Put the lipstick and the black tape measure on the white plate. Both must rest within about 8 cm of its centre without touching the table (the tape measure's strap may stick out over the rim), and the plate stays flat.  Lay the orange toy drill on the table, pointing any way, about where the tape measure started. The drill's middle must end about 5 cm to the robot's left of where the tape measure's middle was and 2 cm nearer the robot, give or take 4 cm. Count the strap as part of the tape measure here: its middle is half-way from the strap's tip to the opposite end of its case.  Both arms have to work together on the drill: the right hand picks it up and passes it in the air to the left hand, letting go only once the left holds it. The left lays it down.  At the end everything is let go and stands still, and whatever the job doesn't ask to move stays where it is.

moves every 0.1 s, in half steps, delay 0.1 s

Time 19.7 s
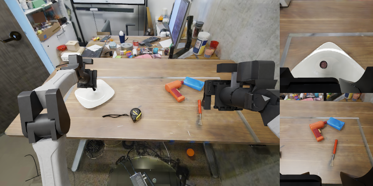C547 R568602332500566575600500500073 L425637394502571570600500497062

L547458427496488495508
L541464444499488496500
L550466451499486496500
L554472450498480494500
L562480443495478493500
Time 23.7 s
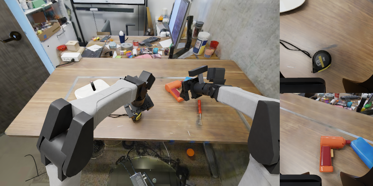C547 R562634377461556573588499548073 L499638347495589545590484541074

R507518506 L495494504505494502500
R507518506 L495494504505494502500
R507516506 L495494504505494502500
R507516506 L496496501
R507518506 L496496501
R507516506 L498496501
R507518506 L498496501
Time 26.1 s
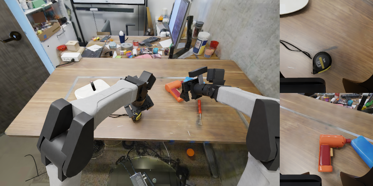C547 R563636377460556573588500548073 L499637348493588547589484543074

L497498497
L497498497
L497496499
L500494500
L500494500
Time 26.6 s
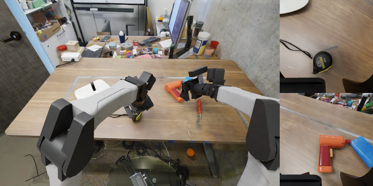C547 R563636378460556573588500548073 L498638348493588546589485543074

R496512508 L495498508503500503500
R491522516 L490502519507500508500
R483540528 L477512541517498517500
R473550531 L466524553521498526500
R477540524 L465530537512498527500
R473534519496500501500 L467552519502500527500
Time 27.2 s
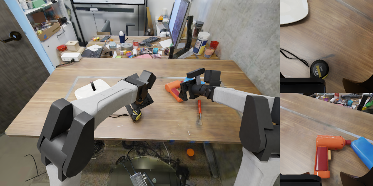C547 R562644383460556573587499549073 L497636355487581558589483543074

R476524522 L471570509492502524500
R479520525 L476582505488502524500
R478522517 L479578501486502520500
R480518510 L481564501489502517500
R482516509 L485554499490502512500
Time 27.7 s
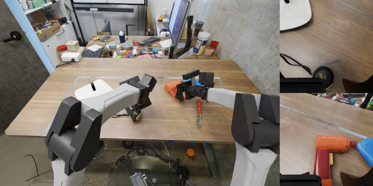C547 R560648387459556572587500550073 L494642357480580557589491544074

R485512510 L487552499490502512500
R485512512 L488556496487504511500
R484514508 L490558495487504511500
R484516508 L489556493487504511500
R485512506 L489552493488502509500
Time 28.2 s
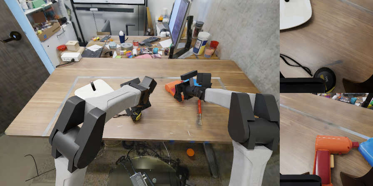C547 R559650389459555572587500550073 L494646357478580556590494544074

R487508505 L490548495488502509500
R488504502 L490544495490502508500
R490502502 L490540497490502508500
R489502500 L490538497490502508500
R489504500 L492538496490502508500
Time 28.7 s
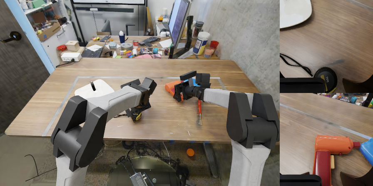C547 R558651389459556572587500550073 L493647357478580555590495544074

R489504500 L492538496490502508500
R487502500 L492536496490502508500
R489504500 L492534496492502507500
R489504500 L492534496492502507500
R489504500 L492534496492502507500
R489504500 L492534496492502507500
R489504500 L492534496491502505500
R489504500 L492534496491502505500
R493504498 L492534496491502505500
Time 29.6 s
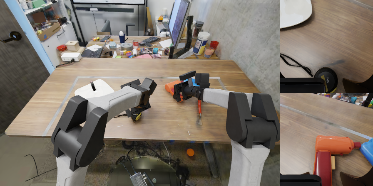C547 R557651389459556572587500549073 L493648357477580555590495544074

L492534496489502506500
L492534496489502506500
L495530498491504505500
L495522498493504505500
L497520497495504504500
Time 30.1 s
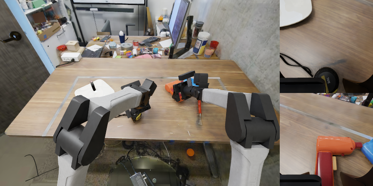C547 R556651389460556573588500548073 L493649356476581554590497544074

L497520497495502504500
L495520498495502504500
L495520498493502505500
L495520498493502505500
L495518498495502504500
L495518498495502504500
L495520498493502505500
L495520498493502505500
L495518498495502504500
L495518498495502504500
L495520498493502505500
L495520498493502505500
L495518498495502504500
L495518498495502504500
L495520498493502505500
L495520498493502505500
L495520498495502504500
L495518498495502504500
L495520498493502505500
L495520498493502505500
L495518498495502504500
L495518498495502504500
L495520498493502505500
L495520498493502505500
L495518498495502504500
L495518498495502504500
L495520498493502505500
L495520498493502505500
L495520498495502504500
L495518498495502504500
L495520498493502505500
L495520498493502505500
L495518498495502504500
L495518498495502504500
L495520498493502505500
L495520498493502505500
L495518498495502504500
L495518498495502504500
L495518498493502505500
L495520498493502505500
L495518498495502504500
L495518498495502504500
L495520498493502505500
L495520498493502505500
L495520498495502504500
L495518498495502504500
L495520498493502505500
L495520498493502505500
L495518498495502504500
L495518498495502504500
L495518498495502504500
L495520498493502505500
L495518498493502505500
L495518498495502504500
L496514500
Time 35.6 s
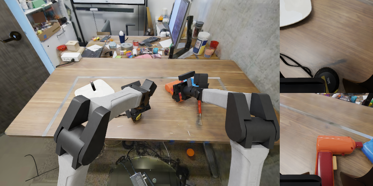C547 R556652389460556572588500548073 L493650356476581554590498543074

L496514500
L496514500
L496514500
L496514500
L497512499
L497510499
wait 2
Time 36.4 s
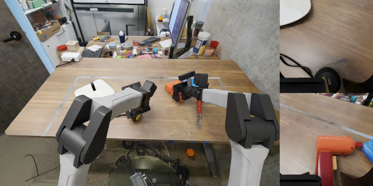C547 R556652389460556572588500548073 L493652356476581553591500542074

hold
R500498500498500501460 L500500500500500500460
R500498500498500501460 L500500500500500500460
R501498502498500501460 L502500499499500498460
R501498502500500500461 L502500499499500498460
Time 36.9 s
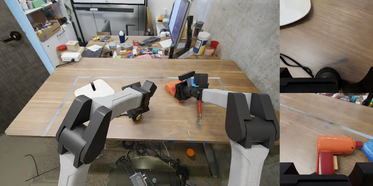C547 R556652389460556572588500548038 L493652356476581553591500542059

R499498503500500500464 L502500499499500498460
R498498501498500501464 L502500499499500498460
R501498502498500501464
hold
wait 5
R499498503
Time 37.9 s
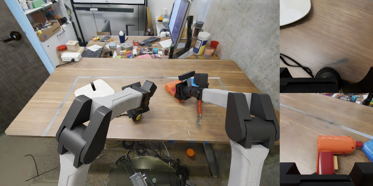C547 R556652389460557572588500548037 L493652356476581553591500542059

R499498503
R499498503
R500498504
R500498504
R500498504
R500498504
R500498504
R497498503
R497498503
R500498504
R500498504
R500498504
hold
R499498503
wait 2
R499478503506500500490 L501478502504500499490
R496460501510500498490 L501458504509500495490
R489416500519498499490 L497412514517500489490
R485372499527498498490 L491368521527500486490
R471360492530488495490 L465368537527502488490
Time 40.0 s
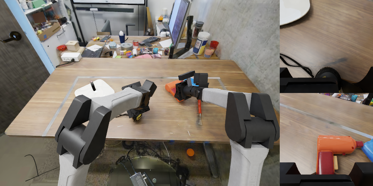C547 R556651389460557572588501548037 L493650356478582553591497542059

R460360483533480490490 L435386550526502495490
R454382474529474487490 L417420557518502504490
R464424471519478489490 L435448537511502507490
R466452466512476487490 L441456537509506507490
R467464463511474485490 L440454546510508509490
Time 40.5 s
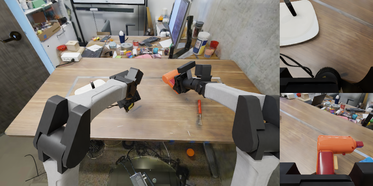C547 R550634388454548575582491556037 L482638364480578559590491543059

R462460461513470482490 L432454553510508509490
R467450468516474486490 L442454550512506508490
R465442468520472486490 L437458555512506508490
R464442466520470486490 L436466556510506509490
R460446462517468483490 L431470562509508512490
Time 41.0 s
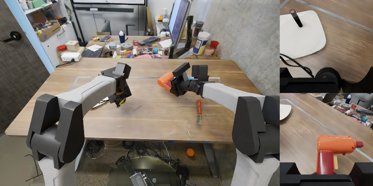C547 R545634384448552568573486567037 L470636370480577560591493540059

R467452468516472486490 L443474553508506510490
R464450471519472487490 L439476553507506512490
R465446470520470486490 L436474556507506512490
R462442467520468486490 L428472563509508512490
R467440474521472488490 L436472552508506510490
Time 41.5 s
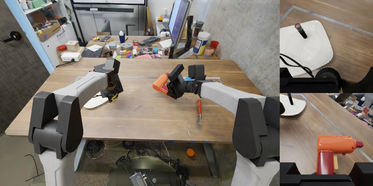C547 R539634378441556559560481578037 L458636378479576561593496537059

R463438475521470488490 L433474550507504512490
R463436475523470487490 L433474555507506512490
R459430477525466486490 L426476560507506512490
R465424487526472490490 L441478543504506511490
R458416486528468490490 L441500537500504511490
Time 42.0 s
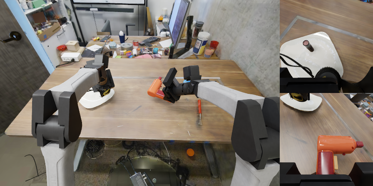C547 R533636372437561547545479587037 L445636387478575562594499535059

R453412481531462486490 L445520536496506512490
R458414486530466489490 L459518532497504510490
R451414482532460488490 L469532520493504509490
R447416477531456486490 L478534515492502507490
R440416471533450486490 L487532516494502507490
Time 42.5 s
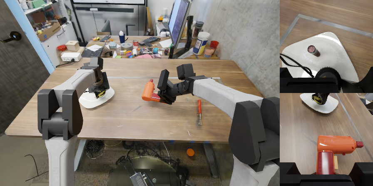C547 R527634366434566535525475594037 L438644390476578558594504533059

R434416471535448485490 L488530513496500506490
R434420471535446485490 L487512511498500507490
R442426475533450486490 L487502511
R455434489531460491490 L489502511
R466446494527468492490 L488502509
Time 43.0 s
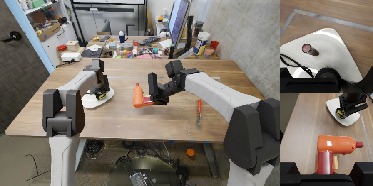C547 R515628358433572518493469595037 L437649391476580555595506532059

R472456493522472492490 L488502509
R473466491519474493490 L488502507
R473472495519476493490 L488502507
R477478496516480492490 L488502507
R485484499513486495490 L488502507
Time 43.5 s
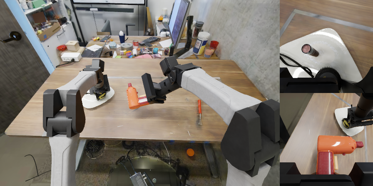C547 R511623355433573512477464590037 L437649391476580555595506532059

R485484501513486495490 L488502507
R487482499512486493490 L488504507
R484482497512484493490 L488502507
R482480498513486495490 L491502505
R486482503512490498490 L491504505
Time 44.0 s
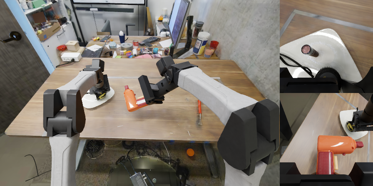C547 R508623353435575508469464588037 L437649391476580556595506531059

R493484505510494498490 L491504503
R498486505510496498490 L491504503
R498486505510496498490 L491504503
R498486505510496498490 L491504503
R497486503510496498490 L491504503
R497486503508496499490 L491504503
R497486503508496499490 L491504503
R495484504508496499490 L492504501
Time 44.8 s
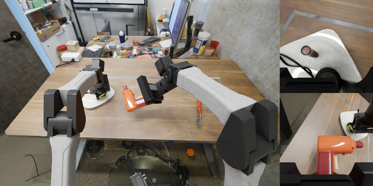C547 R508623353435576508468463587037 L437649392476579556595506531059

R495484504508496499490 L493504498
R495484504508496499490 L493504498
R495486504510496498490 L493504498
R495486504510496498490 L493502498
R497486503508496499490 L493504498
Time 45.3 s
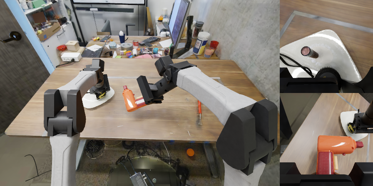C547 R508623353435576508467463587037 L437649392476579556595506531059

R497486503508496499490 L493504498
R497486503507496502490 L493504498
R497486503506498500490 L493504498
R497486503506498500490 L493504498
R497486503506498500490 L493502498
R497486503506498500490 L493502498
R497488503506498500490 L495502498
R499488503506498500490 L495504498
R499488503506498500490 L495502498
R499488503506498500490 L495504498
R499488503506498500490 L495504498
R498492501504498500490 L495502498500498500516
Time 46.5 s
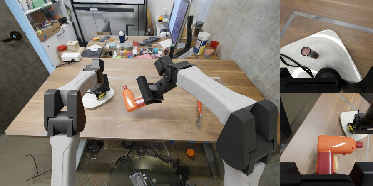C547 R507623353436576509467462586037 L437649392476579556595507531059

R498498501500500500490 L495502498500498500516
L495504498498498501516
hold
L500472500506500500500
L501442504513500500500
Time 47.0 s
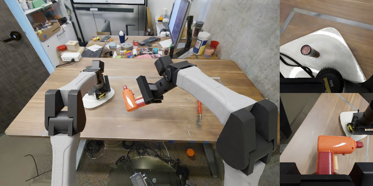C547 R507622353436576509467462586037 L436651391475580554595508532075

L503410503519500499500
L506382504523500500500
L506354504529500498500
L507360502527500498500
L522364485521502494500
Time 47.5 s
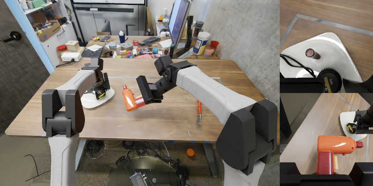C547 R507622353436576509466462586037 L436644392475577558595506532075

L538376471515504488500
L552376461511506483500
L546388474515504484500
L564390472514506480500
L580392464510508475500
